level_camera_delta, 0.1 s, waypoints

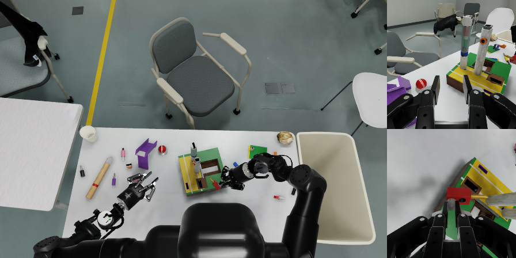R 131 1240 277, -56 81 -14, -68 -36 64, 14. L -182 1171 291, 64 26 72, 75 0 -66, 38. Camera 1372, 0 91 41, 100 0 0

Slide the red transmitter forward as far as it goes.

R493499530520485489486 L500500500501500500501
